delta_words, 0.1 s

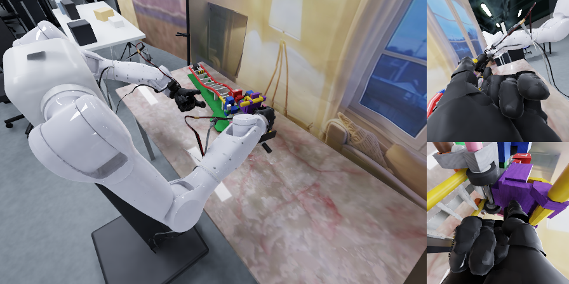R 191 541 678, -19 -9 98, -75 -63 -21, 0, tips -2 -146 171, -6 -157 173, -18 -134 104, -4 -136 98, 14 -135 95. L -52 516 707, 84 -51 -16, 30 70 -65, 27, tips 10 135 195, 10 172 183, 1 131 108, 14 131 99, 30 132 94. Camera 773, 0 75 66, 100 0 0

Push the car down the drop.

R left 3 up 1 away 9 tipaway 0t500500500l500500500 L right 0 tipaway 0 open 2t500500500i500500500
